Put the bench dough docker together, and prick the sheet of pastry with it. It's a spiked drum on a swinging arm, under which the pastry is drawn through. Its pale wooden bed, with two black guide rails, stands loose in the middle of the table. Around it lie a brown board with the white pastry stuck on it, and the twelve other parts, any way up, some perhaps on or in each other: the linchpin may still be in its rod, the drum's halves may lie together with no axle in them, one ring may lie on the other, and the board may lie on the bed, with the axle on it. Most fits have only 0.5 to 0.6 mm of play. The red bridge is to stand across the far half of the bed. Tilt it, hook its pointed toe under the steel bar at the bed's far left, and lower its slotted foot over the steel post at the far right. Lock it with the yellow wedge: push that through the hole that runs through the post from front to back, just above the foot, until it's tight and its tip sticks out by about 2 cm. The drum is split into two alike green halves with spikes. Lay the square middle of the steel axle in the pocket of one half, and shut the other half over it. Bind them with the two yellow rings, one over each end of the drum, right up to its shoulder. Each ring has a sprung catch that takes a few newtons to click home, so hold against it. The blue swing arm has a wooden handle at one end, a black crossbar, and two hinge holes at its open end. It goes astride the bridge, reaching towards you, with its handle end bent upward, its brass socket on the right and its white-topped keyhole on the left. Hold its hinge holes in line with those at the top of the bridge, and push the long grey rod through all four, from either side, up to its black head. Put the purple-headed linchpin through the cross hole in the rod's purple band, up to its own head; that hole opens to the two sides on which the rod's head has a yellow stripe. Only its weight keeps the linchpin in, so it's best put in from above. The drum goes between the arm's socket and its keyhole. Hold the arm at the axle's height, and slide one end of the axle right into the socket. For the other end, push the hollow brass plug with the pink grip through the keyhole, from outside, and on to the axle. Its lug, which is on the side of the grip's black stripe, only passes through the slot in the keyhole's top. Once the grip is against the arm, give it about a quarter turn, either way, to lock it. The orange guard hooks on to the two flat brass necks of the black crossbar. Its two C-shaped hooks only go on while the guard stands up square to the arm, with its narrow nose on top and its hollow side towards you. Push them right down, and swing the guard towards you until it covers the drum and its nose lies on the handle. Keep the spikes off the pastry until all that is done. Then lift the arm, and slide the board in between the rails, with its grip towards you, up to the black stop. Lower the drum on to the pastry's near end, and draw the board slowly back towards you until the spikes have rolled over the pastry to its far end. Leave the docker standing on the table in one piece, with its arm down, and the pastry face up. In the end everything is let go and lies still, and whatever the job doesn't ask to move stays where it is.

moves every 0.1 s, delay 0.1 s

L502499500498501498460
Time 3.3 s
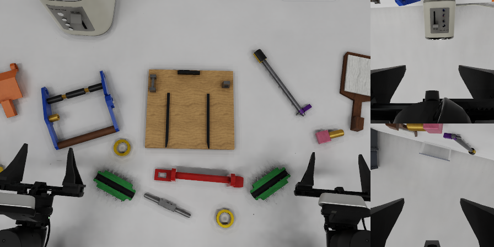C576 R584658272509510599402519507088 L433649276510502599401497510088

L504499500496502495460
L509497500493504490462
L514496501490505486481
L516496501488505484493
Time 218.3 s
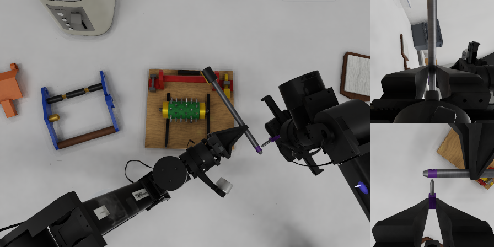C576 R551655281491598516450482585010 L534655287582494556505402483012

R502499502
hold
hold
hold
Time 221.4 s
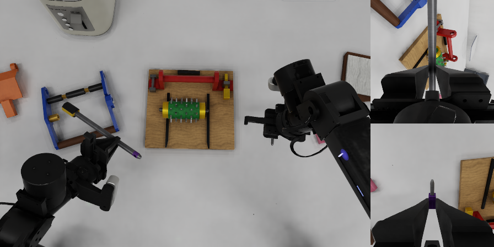C576 R553664288493600507401492514010 L464660279548558566526419553012

R501506504500486498491 L478507487490496505490
R502506505500485498491 L479508486488496505490
R502507506501482498491 L473508486485494506490
R502509507501479497491 L470510485483493507490
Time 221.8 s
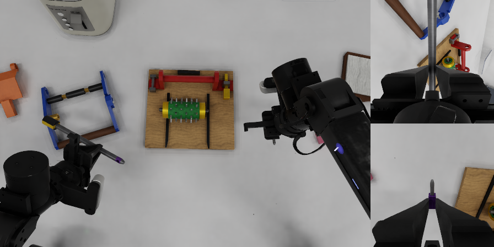C576 R554666289494600504400495494010 L453662276537571560526430567012

R501509506500478497491 L471512483482493507490
R502510505500478498491 L472512485482493508490
R502509506500478498491 L473511486482493508490
R501509506500478498491 L475512488482493508490
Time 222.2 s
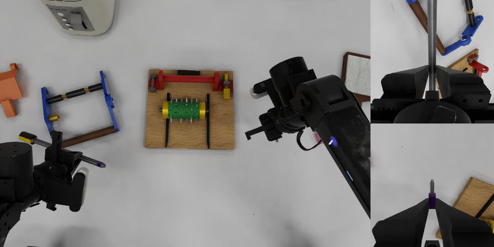C576 R554669291496600502406497467010 L442666272523586546523449583012

R501510505499477498491 L476512488482493508490
R501509506500477499491 L477513489483492508490
R501509506500478499491 L477514490483492507490
R501509505500478499491 L478516491482491507490
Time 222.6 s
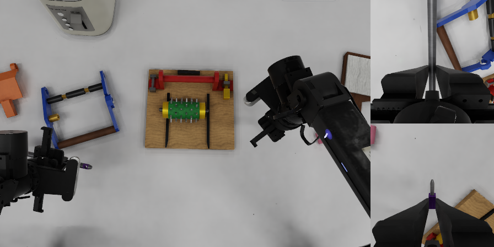C576 R555673293498600500419498442010 L433670269509596528517471594012

R501510504499478499491 L478517491482491507490
R501511504499480499491 L481516491484492507490
R501511503499483499491 L484514491486494505490
R500509503499488500491 L489511492490495503490
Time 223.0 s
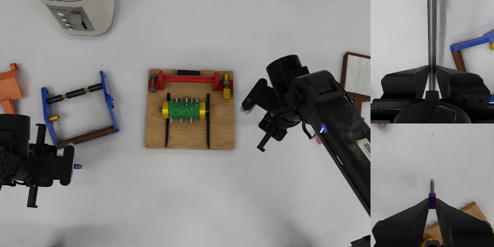C576 R556676294499600498436498423010 L425677268498600508507492599012

R500510502500493500491 L494510493493497502490
R499511501500496501491 L498510494496499501490
R499511501 L500510495497500500490
R499510501 L500508496
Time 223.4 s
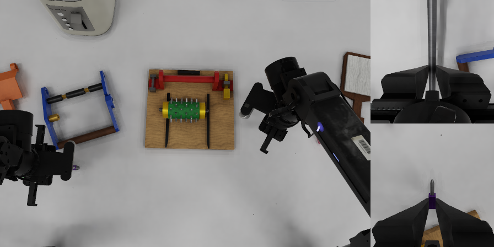C576 R556679295500600498443498418010 L422681267494600501503499600012

R498509501500499501491 L500507496497500500490
R498508500 L500507495
R498509500 L501508495
R498508500 L502506495
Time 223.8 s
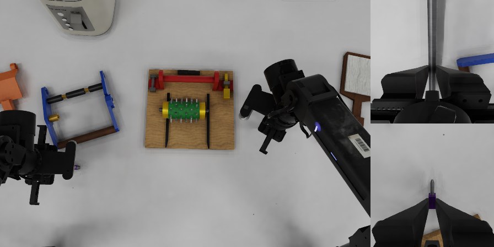C576 R556682295500600498444498417010 L422683268494600501503499600012

R498505500 L502504495
R498503500 L502501495
R498502500 L501501495
R498502500 L501500495
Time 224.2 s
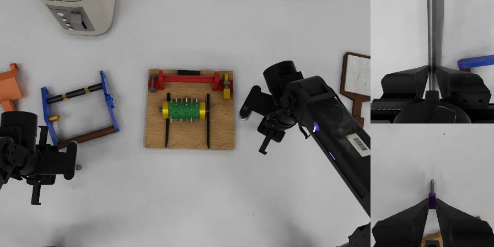C576 R556683295500600498444498417010 L422685268494600501503499600012

R498502500 L501500495
R498502500 L501500495
R498502500 L501500497
L501500498
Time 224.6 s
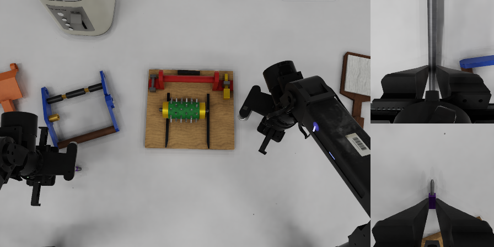C576 R556683295500600498444498417010 L422685267494600500503501600012

hold
hold
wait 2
R500501500 L501502500
R500503500 L501505500
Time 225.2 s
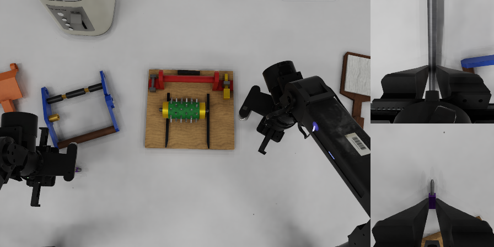C576 R556684295499600498444498417010 L422685266494600499503501600012

R500506500 L500506501
R500507500 L500507502501499499490
R500506501 L500506502
R500505501 L500505502
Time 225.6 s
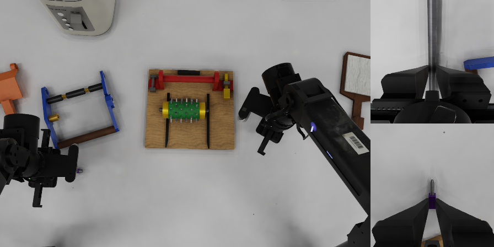C576 R556686295499600497444497417010 L422687266495600499503502600012

R500505501 L499505502
R500503500 L499504502
L500502502
R500502500
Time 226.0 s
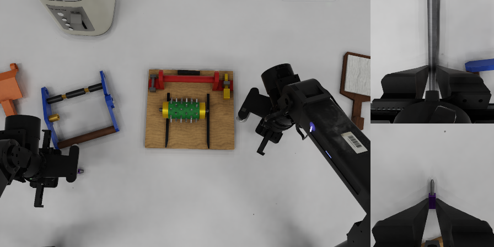C576 R556687295499600498444498417010 L422688266495600499503501600012

hold
R500502501
R500502500
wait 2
R500502501500500500515 L500500501500500500515
R500502501500500500515 L500500501500500500515
R500501500500500500511 L500500501501500500511
L500500498
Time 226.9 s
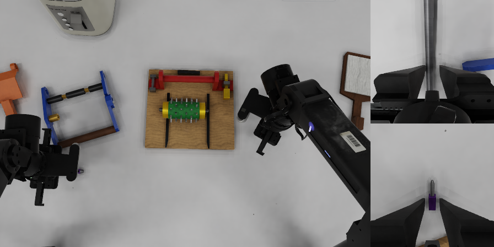C576 R556688295499600497444498417023 L422688267495600500503500600024

L500500498
L500500498
L500500498
L500500498
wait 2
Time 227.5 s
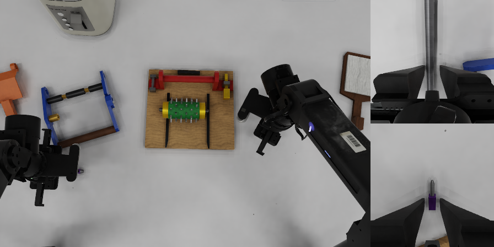C576 R556688295499600498444498417024 L422688267495600500503500600025

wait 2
R500495500 L500494500
R500490501 L500489500
R501479501 L501478503
R502472500 L502470504502499500500
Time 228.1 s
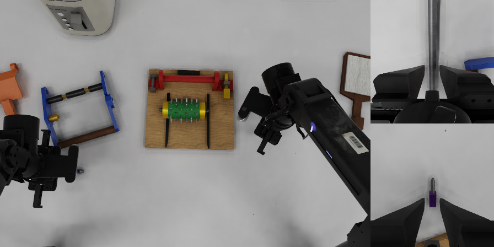C576 R556685295499600498444498417024 L422686266495600499503501600025

R512475500499494500514 L505475508506495499500
R521483500498490501514 L507484512509492498500
R531492501497485501508 L510491519512489496500
R534496502498481502500 L512493524514487495500
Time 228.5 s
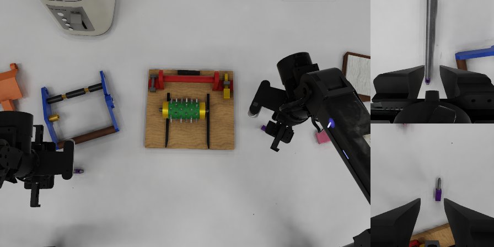C576 R561677296499600497451497413037 L424678268496600505496495600025

R523499501498486502500 L509495520511490496500
R523499500499485502500 L509495519512490495500
R528499500499482503500 L512493522514488493500
R523500499499487502500 L510494519511491494500
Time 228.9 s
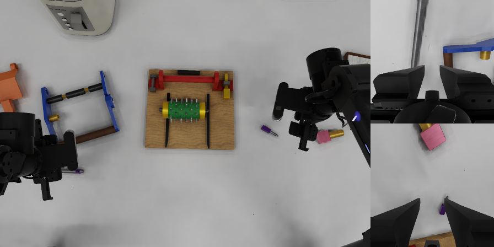C576 R572676297497600496468495405038 L428677274500598518482482597025

R523500498499486502500 L510492520511491494500
R527500497499482503500 L512490522513489492500
R523500497499487503500 L510491519512492493500
R523500495499486503500 L511489519512492492500
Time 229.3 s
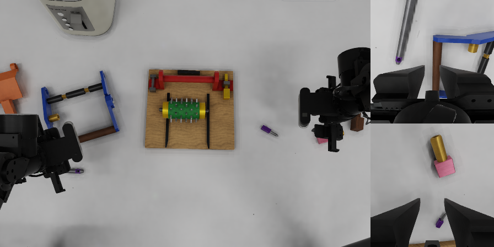C576 R583676296495600495484495401038 L432675279505595530469473591025

R527500494500482504500 L514487521513490490500
R522501494500487503500 L511488519511492492500
R521501493500486503500 L512487519511492491500
R524500491500483504500 L515484520513491489500
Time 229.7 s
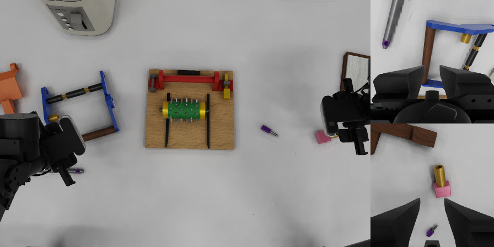C576 R593675295493600496501496400038 L436673284510591541457467584025

R525500491500485504500 L519479522515490486500
R517501493500488503500 L519477523515489484500
R505501496499492502500 L518476521514490483500
R500501497499496502500 L517477518513491484500
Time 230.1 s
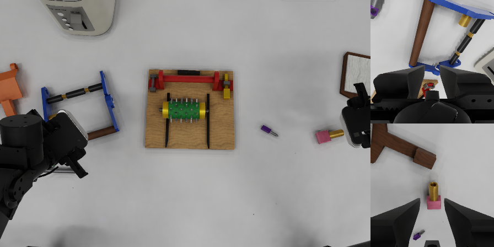C576 R601675292491599496516498401038 L442668289518582554442465573025

R498501497 L513481514511494488500
R497501498 L511482512509495490500
R497501498 L510482511508496491500
R498501498 L509483511508497491500
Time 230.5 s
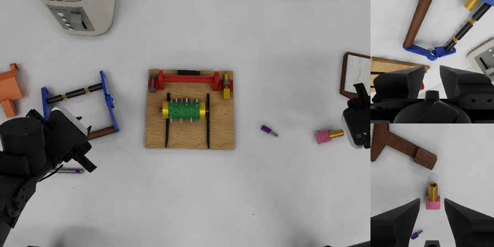C576 R601675292490599496519498402038 L446663292525574563431468565025

R499501498 L507485510507497493500
L507485509507498494500
L505487508506499496500
L504487508506499495500
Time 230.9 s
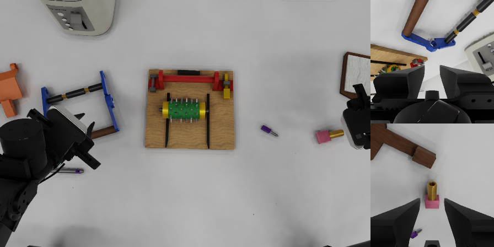C576 R601675292489599495519497402038 L449661293528569566427471562025

L505487507506498495500
L506485508507498494500
L504487507506498496500
L502489507505499498500
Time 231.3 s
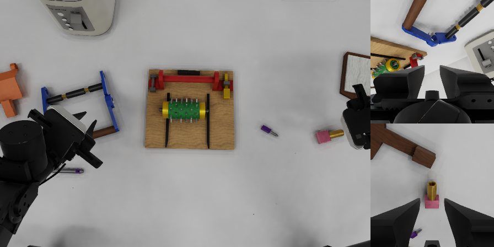C576 R601675292489599495519497402038 L450659294531566568424473560025

L501491506504500499500
L500491506504500499500
L500491506504500499500
L500491506504499500500
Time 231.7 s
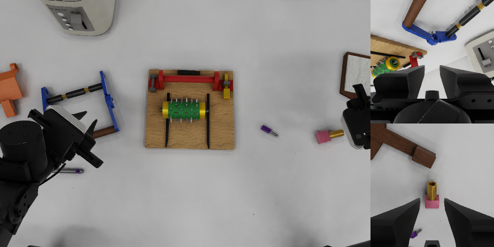C576 R601675292489599495519497402038 L450658294532565569424474560025

L500493505503499500500
L500496503
L500498502
hold
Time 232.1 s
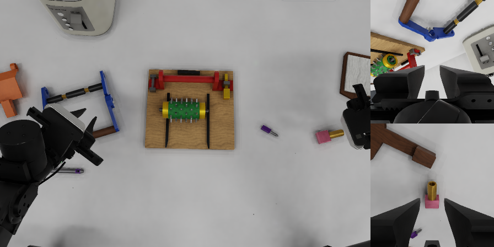C576 R601675292489599495519497402038 L451657295531563571424472559025

hold
hold
hold
R499507500
R498513500
